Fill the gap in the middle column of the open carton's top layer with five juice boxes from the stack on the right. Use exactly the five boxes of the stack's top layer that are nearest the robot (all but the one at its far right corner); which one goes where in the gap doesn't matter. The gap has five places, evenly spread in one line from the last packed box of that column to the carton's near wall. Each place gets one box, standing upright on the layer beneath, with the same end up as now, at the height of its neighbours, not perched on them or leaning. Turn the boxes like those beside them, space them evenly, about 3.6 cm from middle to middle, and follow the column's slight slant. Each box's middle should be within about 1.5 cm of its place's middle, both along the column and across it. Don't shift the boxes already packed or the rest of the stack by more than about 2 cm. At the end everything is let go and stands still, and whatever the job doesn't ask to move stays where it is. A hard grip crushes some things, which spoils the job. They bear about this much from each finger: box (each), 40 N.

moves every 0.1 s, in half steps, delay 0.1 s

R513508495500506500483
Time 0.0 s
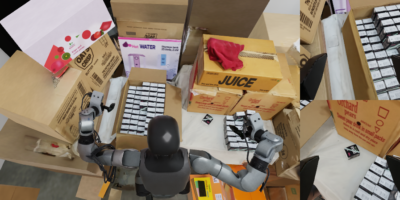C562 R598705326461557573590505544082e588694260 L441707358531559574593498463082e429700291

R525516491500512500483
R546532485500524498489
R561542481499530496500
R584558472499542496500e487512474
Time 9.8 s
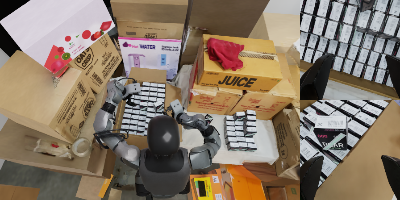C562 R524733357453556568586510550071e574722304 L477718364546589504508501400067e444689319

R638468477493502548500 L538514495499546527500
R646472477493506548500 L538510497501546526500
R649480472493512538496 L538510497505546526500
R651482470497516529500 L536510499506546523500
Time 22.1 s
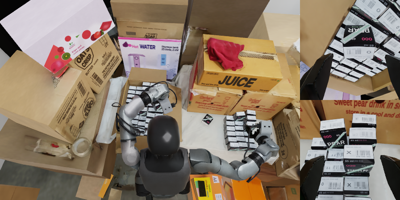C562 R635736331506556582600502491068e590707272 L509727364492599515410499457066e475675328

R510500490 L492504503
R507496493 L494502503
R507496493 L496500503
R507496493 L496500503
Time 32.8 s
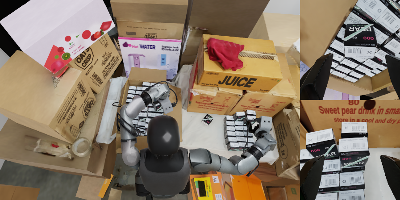C562 R637737337514557581598502482068e591707277 L509728364492599514410499457066e476675328

R507496493
R507496493
R505498495
R503498495
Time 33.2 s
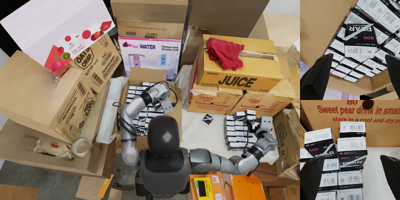C562 R638736337514557581598501482068e591706277 L509728364492599514410499457066e476675328

R501500496
hold
hold
hold
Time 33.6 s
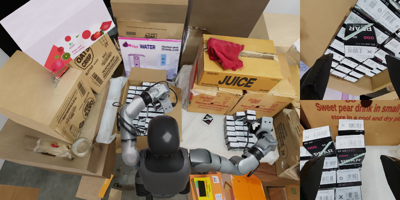C562 R638736336515558580598500482068e591706277 L509728364492599514410499457066e476675328

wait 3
R501518506 L494510503502502500500
R502538512500502500500 L491522508502504500500
R506558521 L491536508
R509572527 L493542507500506502500
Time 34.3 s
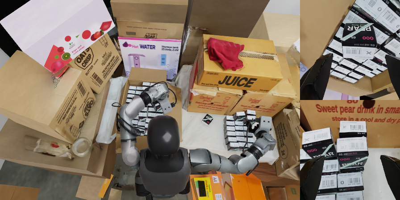C562 R638740339515556581598501482068e590707280 L507731365492599515409499457066e475676329

R509558525 L496534503
R507550515492502499500 L500526502
R502532502492502499491 L500514500502502500487
R500520498494500499491 L500508500502500500487
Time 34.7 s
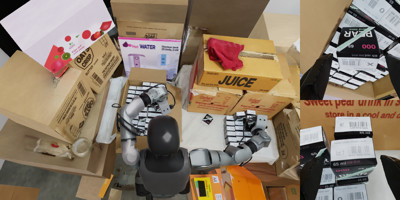C562 R639746344516556581598501480067e590709288 L507735365492599515409499459064e475679330

R499510496496498499494 L500502500500500500492
R496506503
R498506500
hold
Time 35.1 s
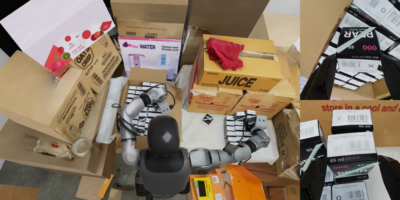C562 R639748343516557580598501479060e589709290 L507736366492599515409499459054e475679330

R498502500498498498470 L502502498500502500476
R498500500500500500470 L502502500500500500476
R498498502500500500482 L502502500500500500486
R500498502500500500489 L502500500500500500491
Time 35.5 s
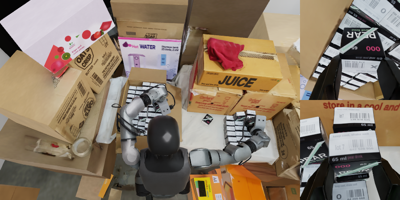C562 R639749343516559579598500481041e589709290 L507736366492599515409499459039e475679330

R500500502502500502490 L502500500500500500491
R500500500500500500490 L502500500500500500491
R499492486 L500490498
R497484474 L500478498
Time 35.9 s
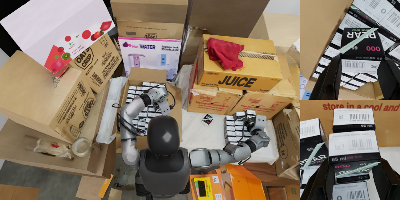C562 R639748343516558580598500481040e589709289 L507736366492599515409499459039e475678329

R485466460503498504490 L481470485500512500490
R470448457509496506490 L467464474502522498490
R427426477515486516490 L443476454500536498490
R391410504522476522490 L432492439500548502490
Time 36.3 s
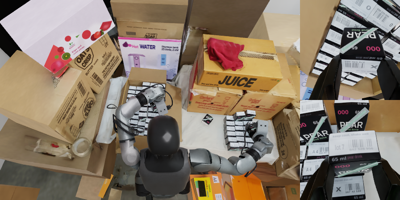C562 R636746332514562577598500482040e590709275 L503731363494599516406500465039e469675327

R360416524524466532490 L422504431500552502490
R350428526521464537490 L424508429501556504490
R344446527517462539490 L433510437499550504490
R344456525513460538490 L445510445499544504490
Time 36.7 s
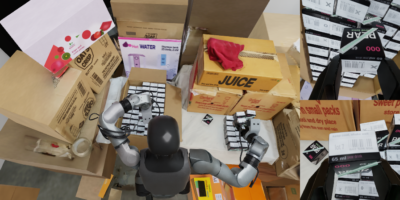C562 R609733336484554583598522505040e588708265 L487731351500599517400501495040e452673319

R345468533509460537490 L460510461498532502490
R350476536504462534490 L470506471500524502490
R349484540500462533490 L485504484500514502490
R349490542498462531490 L494502491500508502490
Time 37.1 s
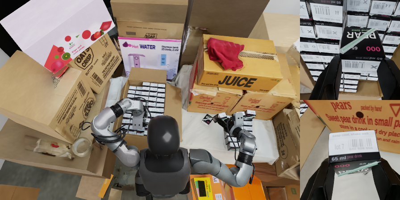C562 R585730341457546578589537527040e587710267 L482732346502599517400500509039e446674314

R351494544498468521490e496542568
R351498542498472511490e487546576
R351502540501482492490
R353504539504486479490
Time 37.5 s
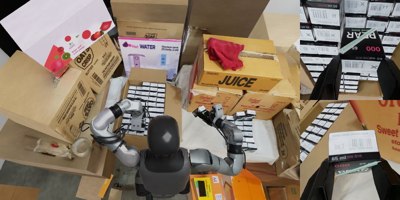C562 R559728350439541568579544543040e586717279 L481732346501599517401500510039e445674314

R351506540508492468490
R351510542509496462490
R354522535507504460490
R357532532505512460490
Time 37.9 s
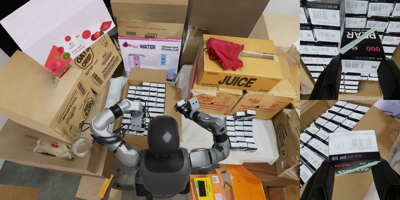C562 R530728360448549570585521549040e576723300 L481732346501599517401500511040e445674314

R378538524502518465490
R398538523500520469490
R432534517498520476490
R450522517501518482490
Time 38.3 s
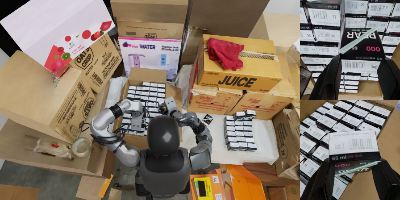C562 R511734363464557574591504541040e562725313 L481732345501599517401500511040e445674314

R474508515502512489490
R486498511503506495490
R494492509
R491490506
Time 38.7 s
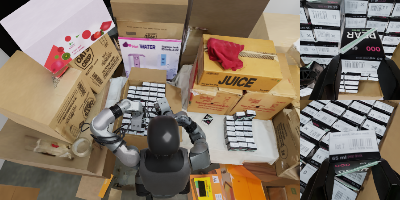C562 R509737364471559575593499537040e556726315 L481732345501599517401500511040e445674314

R491488506
R491488506
R493490505
R496494503
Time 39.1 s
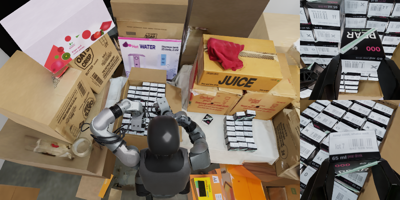C562 R508736365471558576593499536040e556726315 L481732345501599517401500511040e445674314

R498496502
hold
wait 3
R498510498 L500510500
R498520498 L498522500
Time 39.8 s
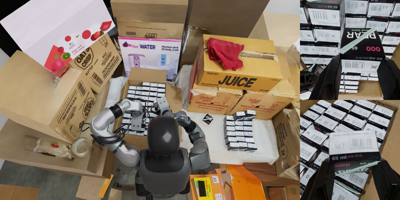C562 R508735365471558576593499536040e555726315 L481732345501599517401500511040e445674314

R499526496 L498540500
R499526496 L498550500
R499516496500498500530 L500556500
R500508498500498500530 L500558502
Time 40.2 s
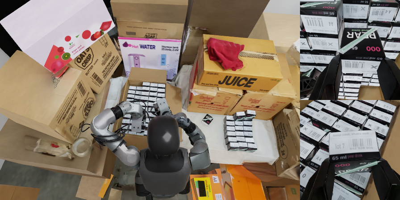C562 R508739365471558577593499536048e556727314 L481740345501599516401500511040e445677316

R499504496500498500521 L505550503
R499506496 L507542507
R507496482 L509528506
R513490469 L507520505
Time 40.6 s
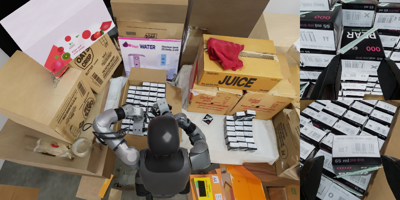C562 R508739365471557577593499536069e556727313 L482747345501599516401499512040e446679318

R523474449498496500500 L503510506500498498514
R533462439497494505500 L498506502500498498511
R571458456497482517500 L498502500500498500507
R602460477496472531500 L500504498
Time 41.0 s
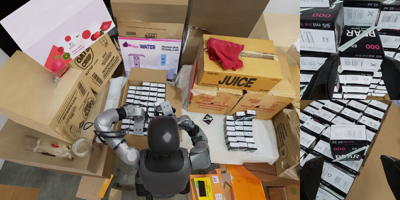C562 R513734358469557576593501537069e561728310 L483749346502599517401500511050e447680319

R632466486493474542500 L500496498
R633466484493478550500e598472390 L500488498
R649474479491492548500e580466382 L500474498
R654478476492500546500 L504464497
